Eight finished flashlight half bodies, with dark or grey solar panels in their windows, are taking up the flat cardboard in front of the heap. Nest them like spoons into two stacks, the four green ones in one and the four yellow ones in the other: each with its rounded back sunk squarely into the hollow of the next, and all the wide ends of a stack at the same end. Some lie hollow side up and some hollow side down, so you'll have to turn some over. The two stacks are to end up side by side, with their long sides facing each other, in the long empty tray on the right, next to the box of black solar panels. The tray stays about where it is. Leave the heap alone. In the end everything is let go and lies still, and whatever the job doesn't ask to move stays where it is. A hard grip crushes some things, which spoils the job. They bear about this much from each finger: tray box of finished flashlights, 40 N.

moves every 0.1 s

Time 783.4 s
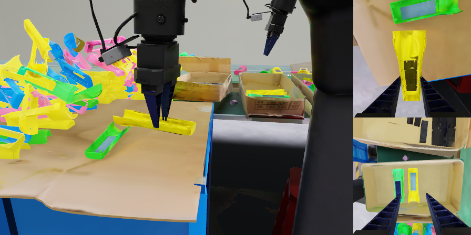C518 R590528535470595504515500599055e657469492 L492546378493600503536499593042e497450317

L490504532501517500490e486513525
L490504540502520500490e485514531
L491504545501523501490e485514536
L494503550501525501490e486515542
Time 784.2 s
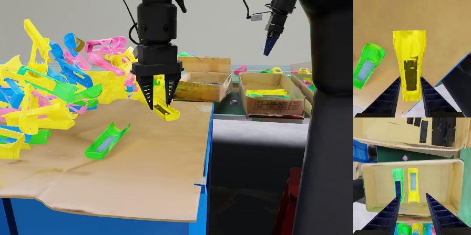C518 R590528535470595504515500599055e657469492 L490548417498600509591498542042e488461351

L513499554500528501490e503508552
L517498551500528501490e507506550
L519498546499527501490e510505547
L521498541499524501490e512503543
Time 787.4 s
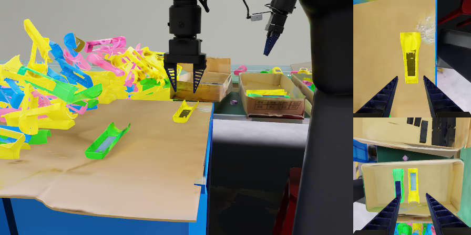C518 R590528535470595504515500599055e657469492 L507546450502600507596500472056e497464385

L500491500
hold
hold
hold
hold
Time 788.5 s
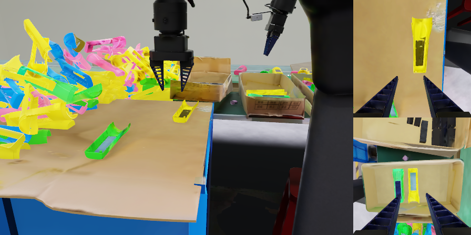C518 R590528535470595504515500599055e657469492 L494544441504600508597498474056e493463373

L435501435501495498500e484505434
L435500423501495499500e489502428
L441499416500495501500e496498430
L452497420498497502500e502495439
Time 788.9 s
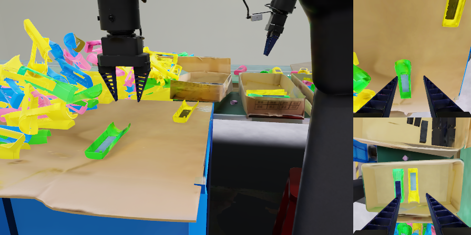C518 R590528535470595504515500599055e657469492 L468543409503600509598499480056e489464347

L466496434498498502500e505495454
L481497460e505496472
L494499484e502498489
hold
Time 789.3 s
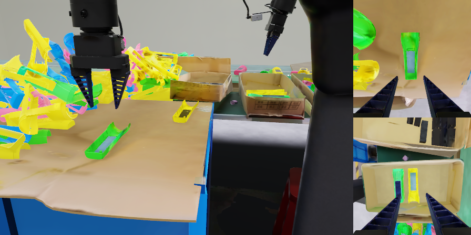C518 R590528535470595504515500599055e657469492 L461542394502600507598500482056e490462335

hold
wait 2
R498501498e499501500
R492504495499499501500e497505501
R484510491497496503500e493512503
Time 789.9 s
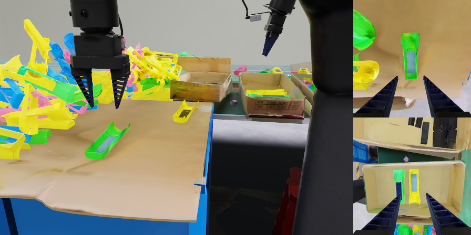C518 R588529534469595503513502599055e656471493 L461542395502600507598500482056e490462335

R475515485495494504500e488518505
R466518480493492506500e483522507
R457519475493489507500e478525508
R450519469492487507500e473527509
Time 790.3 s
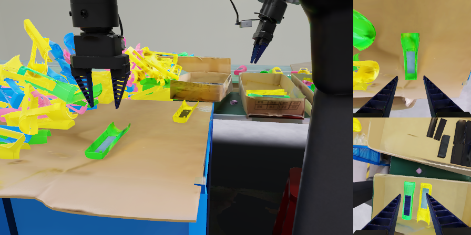C518 R573536525461592489499511599055e648480496 L461542395502600508598500482056e490462335

R443517462492485508500e467528511
R439514457492482509500e462528510
R436511451493479509500e456526511
R434506446494478508500e450523511
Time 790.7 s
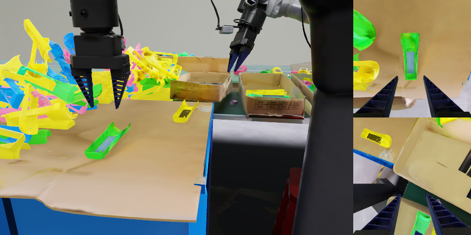C518 R548541507456584469471520594055e632490500 L461542395502600508598500482056e490462335

R436502441495476507500e446519510
R440498439497474507500e443514509
R445495438499473507500e443508506
R452492438501473506500e443503504
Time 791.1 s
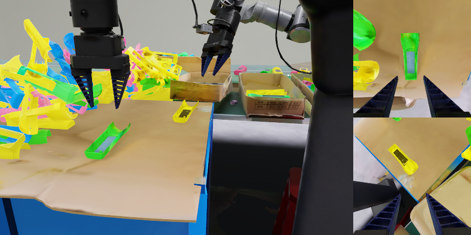C518 R524540482463579451437518576055e610495503 L461542395502600508598500482056e490462335

R459491440503473506500e444498502
R466491445505474505500e447494500
R473492451507476504500e451490498
R479493457507478504500e456488497
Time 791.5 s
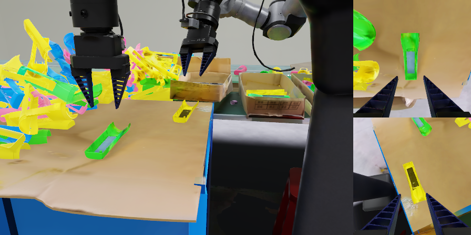C518 R511536460477581446413508549055e589493503 L461542395502600508598500482056e490462335

R485495464507480504500e462487496
R489496472507483503500e468487496
R492497478507487502500e474488496
R494498485505491501500e481491496
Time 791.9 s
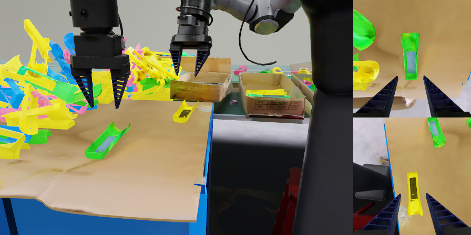C518 R507534449485585449405501530055e577488502 L461542395502600508598500482056e490462335

R497500491503494501500e489495497
R499501497e496498499
hold
hold
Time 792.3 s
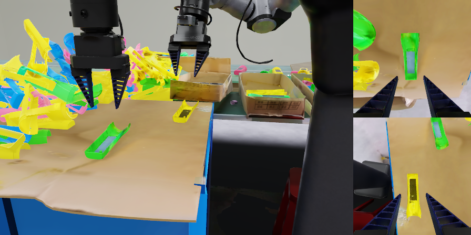C518 R506534448486586450404500526055e575488501 L461542395502600508598500482056e490462335

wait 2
R498516498e502504498
R496554497499501500500e507513494
R503586499e512521491
R511577502501501497500e511518492
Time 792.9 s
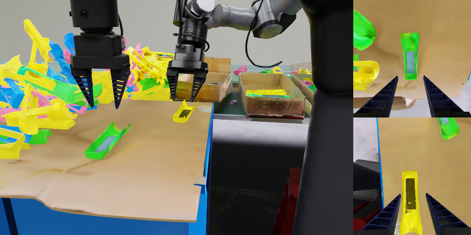C518 R505557448485585450404499527055e577492499 L461542395502600508598500482056e490462335

R508537502e505508496
R501508500
hold
hold
hold
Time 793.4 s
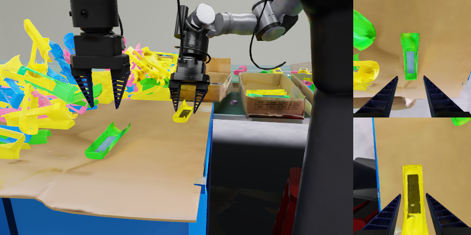C518 R507562448486586451404500527055e578494498 L461542395502600508598500482056e490462335

R500499500500500500470
R500499500500500500470
R500500500500500500481
R500500500500500500484
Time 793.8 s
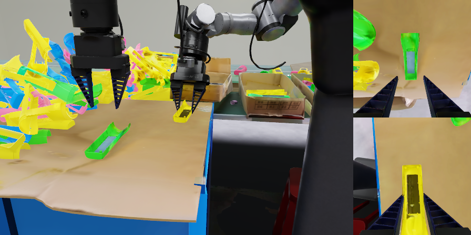C518 R507562448486586451404500527042e578493499 L461542395502600508598500482056e490462335

R500500500500500500484
R500500500500500500484
R498488499e498497502
R495460498498500500490e493490505
R492429498e489482508
R495416501e486477510
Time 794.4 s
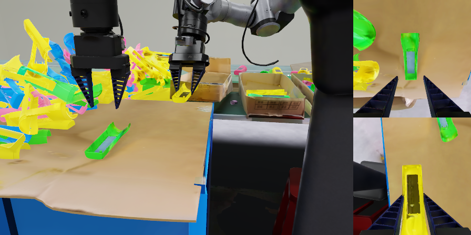C518 R506543447487585449404502527042e575489500 L461542395502600508598500482056e490462335

R501423501501499502490e488477509
R504449503e492484506
R501479501e497493502
R500496501
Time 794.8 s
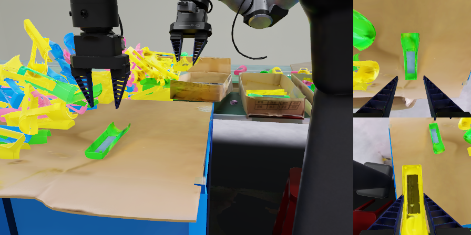C518 R507526448486585450404500527042e573484503 L461542395502600508598500482056e490462335

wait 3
Re501501500
R501500501498502500490e505505500
R501499502495505501490e511511500
R502499505492508501490e517516499
